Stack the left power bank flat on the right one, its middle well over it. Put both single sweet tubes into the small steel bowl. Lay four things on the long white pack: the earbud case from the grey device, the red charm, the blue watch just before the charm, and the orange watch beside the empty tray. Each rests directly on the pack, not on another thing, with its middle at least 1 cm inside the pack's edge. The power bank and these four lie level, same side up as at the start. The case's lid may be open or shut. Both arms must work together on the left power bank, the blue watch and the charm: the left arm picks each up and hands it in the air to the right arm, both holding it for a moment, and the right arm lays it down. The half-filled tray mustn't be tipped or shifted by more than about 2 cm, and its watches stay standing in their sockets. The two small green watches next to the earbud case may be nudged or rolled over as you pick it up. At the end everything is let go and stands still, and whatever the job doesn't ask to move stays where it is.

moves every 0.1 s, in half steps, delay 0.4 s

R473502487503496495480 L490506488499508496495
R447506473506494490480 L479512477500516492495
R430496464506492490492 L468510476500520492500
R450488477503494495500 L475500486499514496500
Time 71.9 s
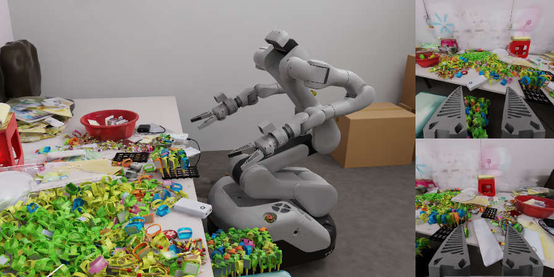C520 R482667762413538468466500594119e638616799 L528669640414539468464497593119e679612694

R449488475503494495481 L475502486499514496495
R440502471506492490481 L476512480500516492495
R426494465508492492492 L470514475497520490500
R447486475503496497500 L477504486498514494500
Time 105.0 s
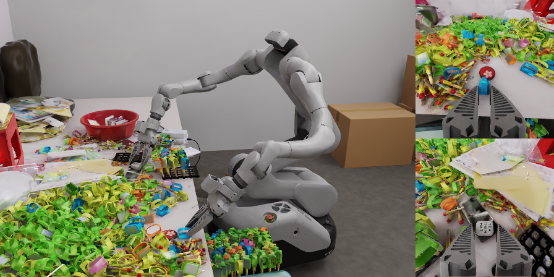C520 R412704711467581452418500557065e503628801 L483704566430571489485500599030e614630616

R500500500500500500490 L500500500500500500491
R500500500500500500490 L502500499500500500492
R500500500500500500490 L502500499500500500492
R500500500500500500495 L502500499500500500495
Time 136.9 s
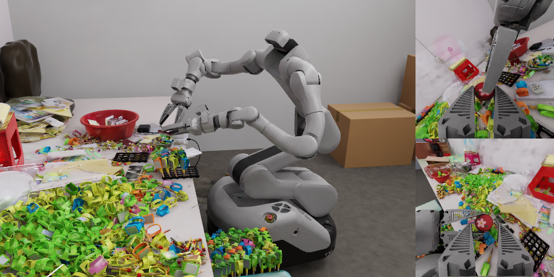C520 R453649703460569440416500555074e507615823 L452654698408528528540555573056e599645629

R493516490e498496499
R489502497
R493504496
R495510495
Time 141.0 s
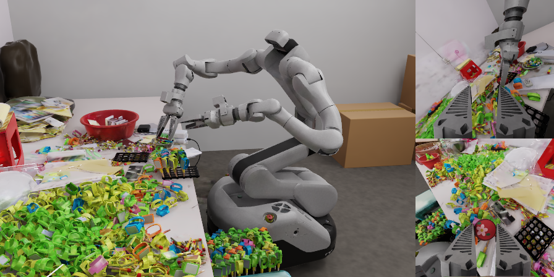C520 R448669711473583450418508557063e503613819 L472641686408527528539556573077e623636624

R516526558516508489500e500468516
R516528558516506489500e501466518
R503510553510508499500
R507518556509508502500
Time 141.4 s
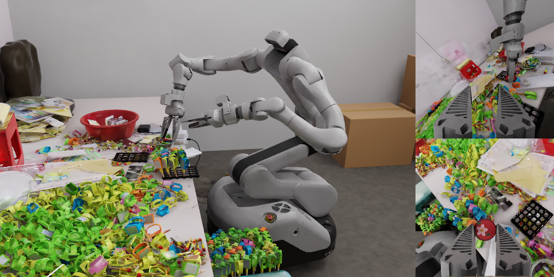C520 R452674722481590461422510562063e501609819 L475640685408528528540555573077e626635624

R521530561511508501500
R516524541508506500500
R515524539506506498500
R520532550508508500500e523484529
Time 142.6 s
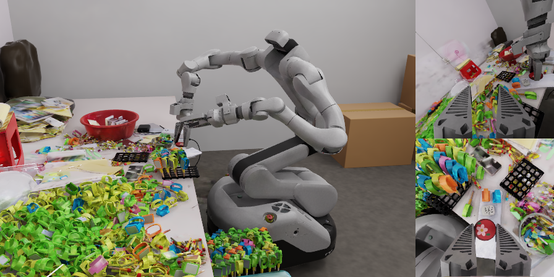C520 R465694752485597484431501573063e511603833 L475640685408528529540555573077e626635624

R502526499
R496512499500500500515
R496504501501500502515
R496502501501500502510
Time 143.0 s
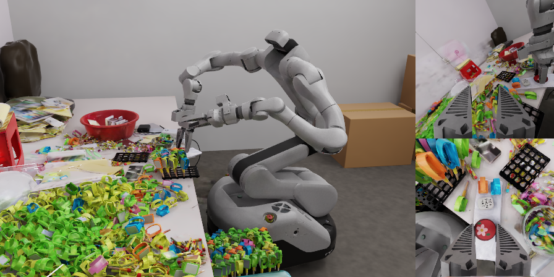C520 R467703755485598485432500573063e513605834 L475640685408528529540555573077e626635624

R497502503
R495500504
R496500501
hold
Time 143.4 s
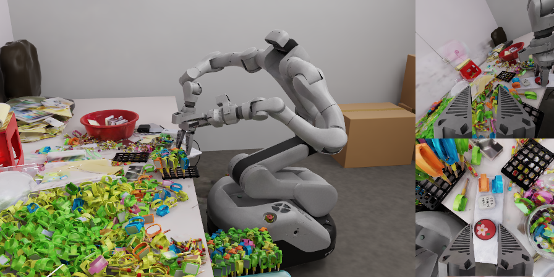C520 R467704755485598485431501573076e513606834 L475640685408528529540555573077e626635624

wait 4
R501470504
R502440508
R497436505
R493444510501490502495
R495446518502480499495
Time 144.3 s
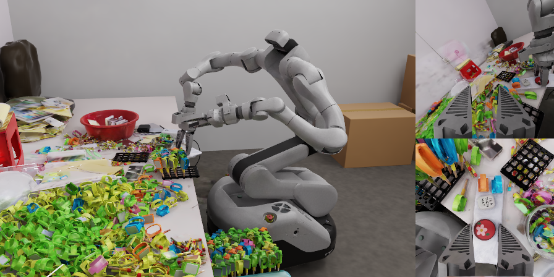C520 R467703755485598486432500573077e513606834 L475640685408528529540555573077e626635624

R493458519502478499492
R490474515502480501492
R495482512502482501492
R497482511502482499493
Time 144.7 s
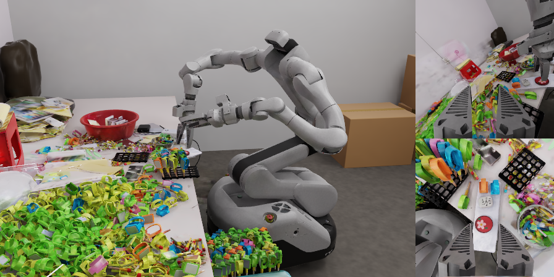C520 R468692758487598486427500568072e513602835 L475640685408528529540555573077e626635624

R497484511502480499492
R497488513502480499492
R498486515502480499492
R489476511502482501493
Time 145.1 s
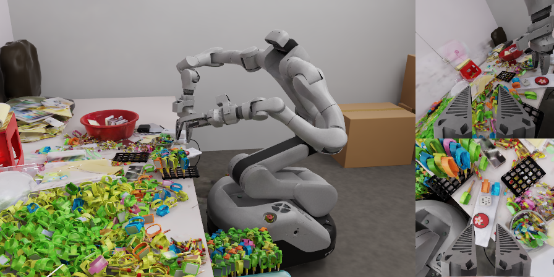C520 R466689761488598486420499559061e513600835 L475640685408528529540555573077e626635624

R486478510501482502492
R482478509499480504493
R496492516502482499492
R500498516501482498493
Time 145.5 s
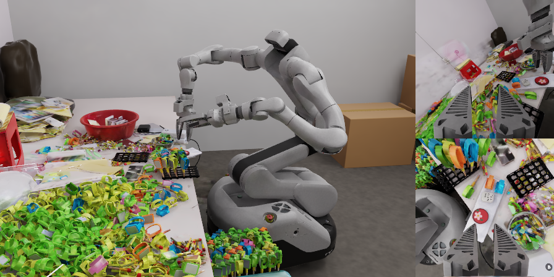C520 R468689765493599487411500546047e513596836 L475640685408528529540555573077e626635624

R499500513502482499495
R500502508502482499500
R500502508501482498500
R498502509501480498500
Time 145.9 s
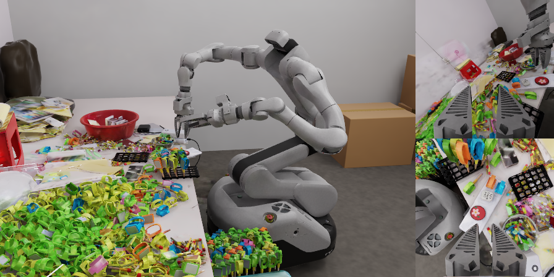C520 R465687768493599487406498535036e514594837 L475640685408528529540555573077e626635624

R496506514502474499500
R497510519502466499500
R498512521504466499500
R497512519503470497500
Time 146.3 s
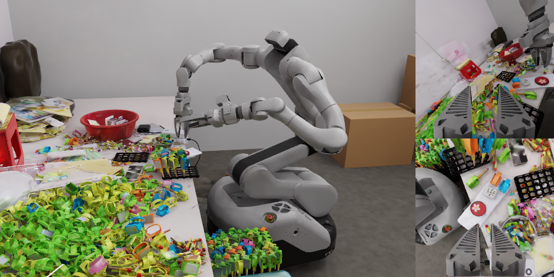C520 R465689771496599489402499522033e516594839 L475640685408528529540555573077e626635624

R497510513501478498500
R497510513502484499500
R499512513502486499500
R501510510501488498500
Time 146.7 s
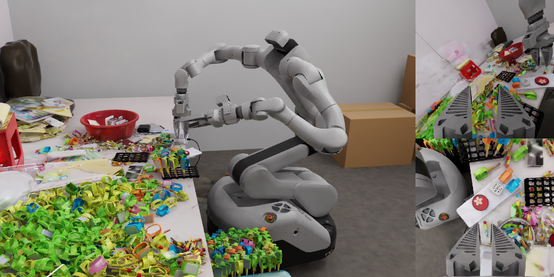C520 R464692775499600491400499499033e519595840 L475640685408528529540555573077e626635624

R500506508499490498500
R500506508500492500500
R493500506501492502500
R484494502499492502500
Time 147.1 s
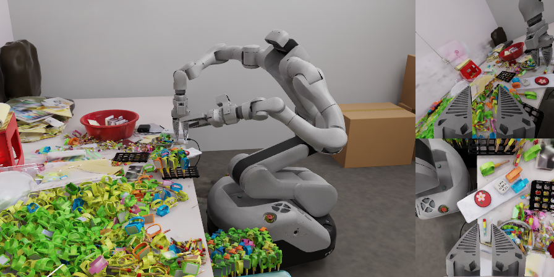C520 R463694778501600492401500487033e520595841 L475640685408528529540555573077e626635624

R490496503
R496498501
R491492498
R493494498
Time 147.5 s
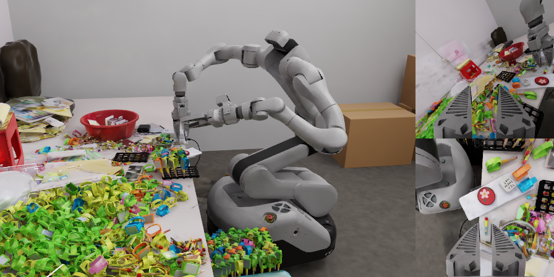C520 R464696780502600493402501480033e521595841 L475640685408528529540555573077e626635624

R498496499
hold
hold
hold
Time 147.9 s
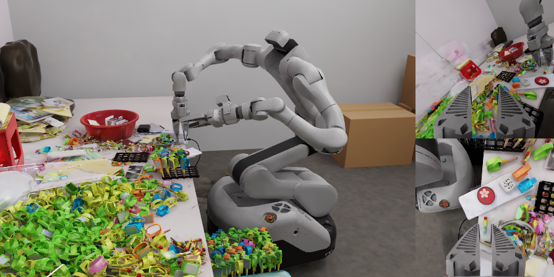C520 R463696780502600493402501479033e521594841 L475640685408528529540555573077e626635624

hold
R498514501501506502495
R498530501501512502495
R502540499502508499494
R504540499
R504536499
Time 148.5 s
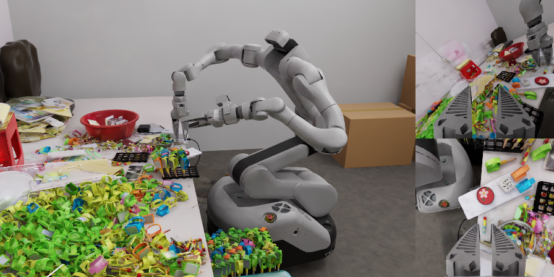C520 R462696780501600493402500480032e521594841 L475640685408528529540555573077e626635624

R504532499
R503526497
R505524496
R506518498
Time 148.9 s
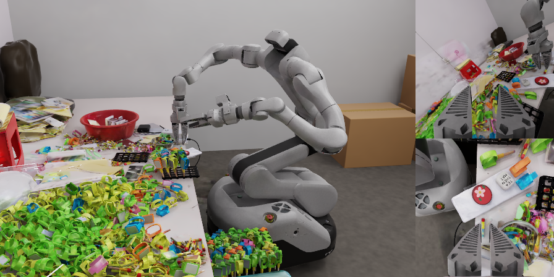C520 R462703779500600493401499484024e519595840 L475640685408528529540555573077e626635624

R504512501
R504508499499500498495
R504506499499500498495
R504504499499500498492
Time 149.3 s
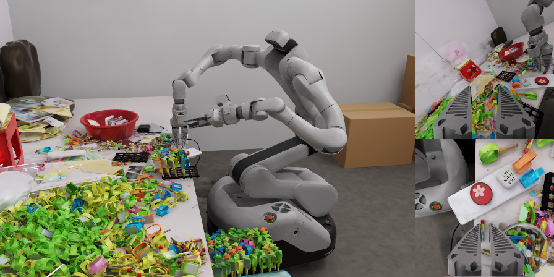C520 R462706779500600494401499484024e518596839 L475640685408528529540555573077e626635624

R504502499500500500492
R504502499500500500493
R502502501500500500495
R501502502500500500495
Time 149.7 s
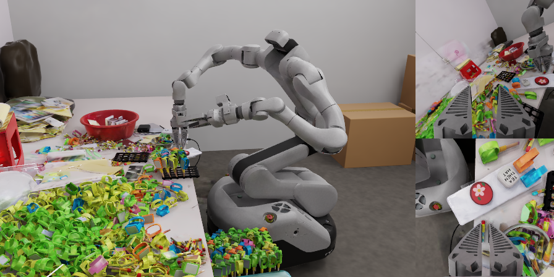C520 R462707779501600493401500485018e518596839 L475640685408528529540555573077e626635624

R501502502500500500495
R501500502500500500495
R500500500500500500495
R502486501500500500506
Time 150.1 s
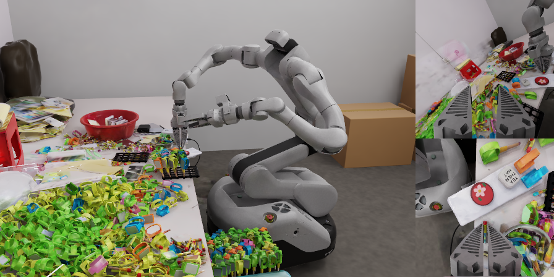C520 R462708779501600493401500484008e518596839 L475640685408528529540555573077e626635624

R503470503
R497452503
R492440500
R489440497
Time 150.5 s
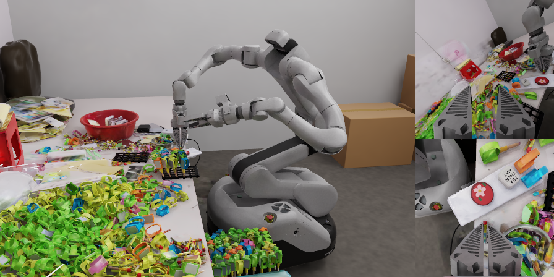C520 R463707779501600493401500484008e518596839 L475640685408528529540555573077e626635624

R489446497
R491450496
R491450496
R491466498
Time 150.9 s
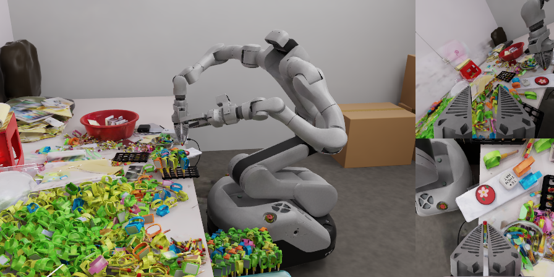C520 R464700780502600493401501484008e520595841 L475640685408528529540555573077e626635624

R482476497
R486486496
R491492496
R495496497
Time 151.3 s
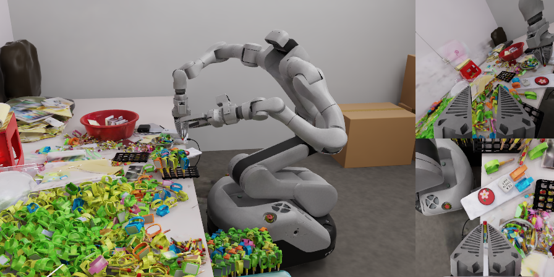C520 R465692780503600494401502484008e521593841 L475640685408528529540555573077e626635624

R495496497
R498496499
hold
hold
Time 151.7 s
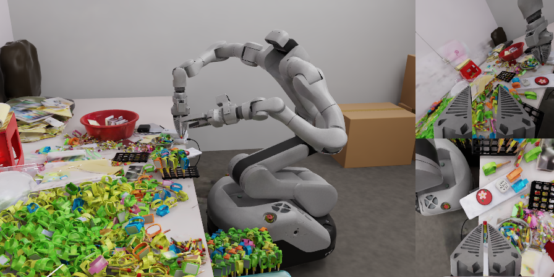C520 R463690780501600493401500485008e521592841 L475640685408528529540555573077e626635624

hold
hold
hold
R471492502500504508500
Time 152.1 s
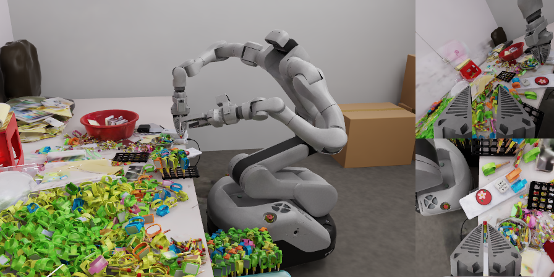C520 R463690780501600493401500484008e521591841 L475640685408528529540555573077e626635624

R441482506499510517500
R434478508499512519500
R429478507499510519500
R428486510499510517500
R434490510498510515500
R436504510499510517500
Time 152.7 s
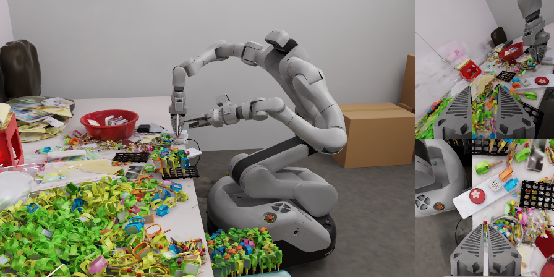C520 R456688780494600493401493488008e521591841 L475640685408528529540555573077e626635624

R432516511499512519500
R453516509499510513500
R479526508501504504500
R491536505
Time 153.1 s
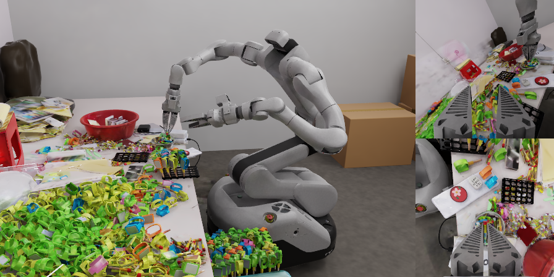C520 R442686781481598492402480494008e520590841 L475640685408528529540555573077e626635624

R496532501
R502522501
R502510501500500500514
R502506501500500500514
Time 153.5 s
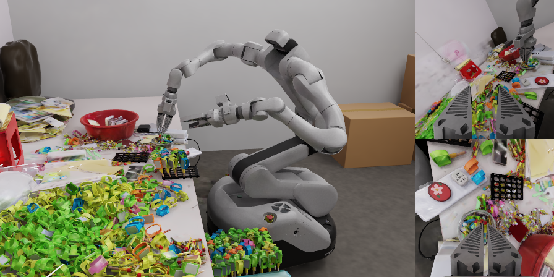C520 R433690783472596493404472499008e519591840 L475640685408528529540555573077e626635624

R504504501500500500509
R504504501
R503504503
R503504503
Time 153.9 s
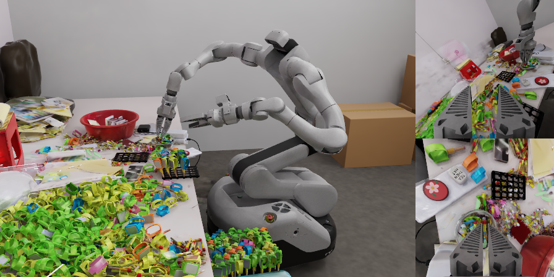C520 R433693783472596493404472499016e518592840 L475640685408528529540555573077e626635624

R502504501
hold
hold
hold
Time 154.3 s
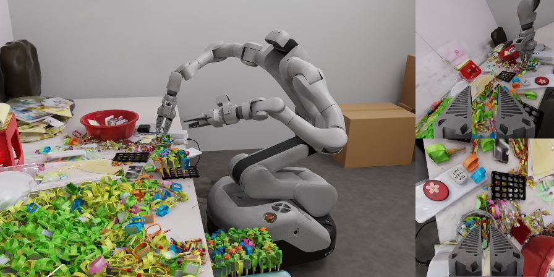C520 R433693782472596493404472499021e518592840 L475640685408528529540555573077e626635624

hold
R505468503
R509438504
R502414501
R498406499
R499398498
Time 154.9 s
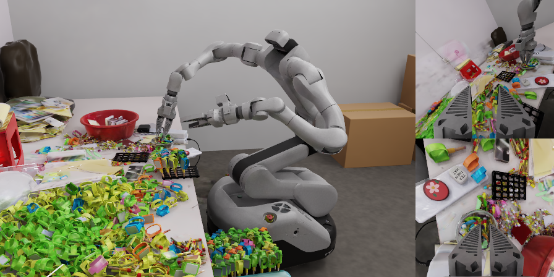C520 R434693783473596493404473499021e519591840 L475640685408528529540555573077e626635624

R486374494498500507500
R474402489496500509500
R481456493498502507500
R495490497
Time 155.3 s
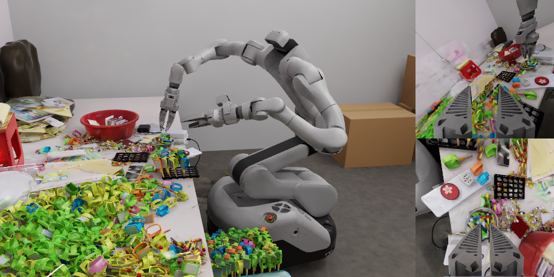C520 R439682785476597494403476499021e521589842 L475640685408528529540555573077e626635624

R498496499
R499496498
R499496498
hold
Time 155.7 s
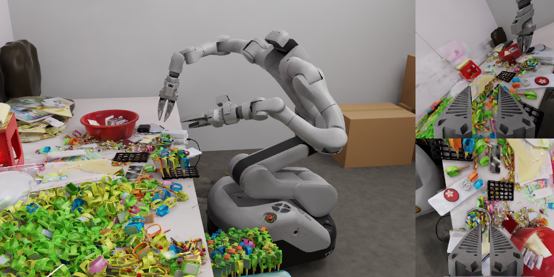C520 R437668784473596494404473500021e522584842 L475640685408528529540555573077e626635624

hold
hold
hold
hold
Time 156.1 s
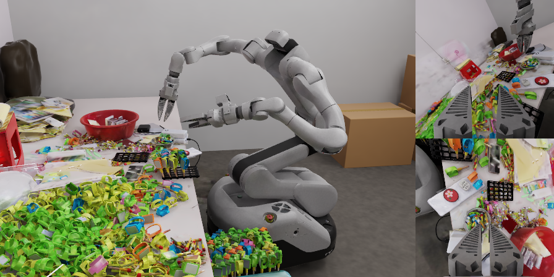C520 R437668784473596493404473500021e522584842 L475640685408528529540555573077e626635624

hold
hold
hold
hold
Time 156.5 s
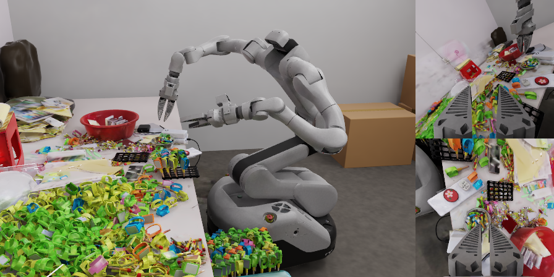C520 R437668784473596493404473500021e522584842 L475640685408528529540555573077e626635624

hold
hold
hold
hold
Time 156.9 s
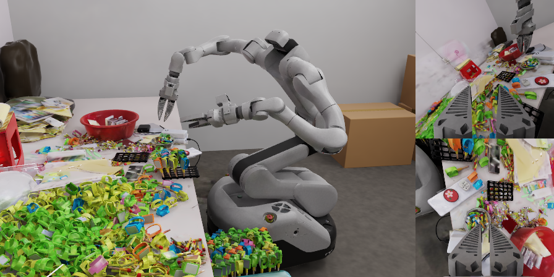C520 R437668784473596493404473500021e522584842 L475640685408528529540555573077e626635624

done
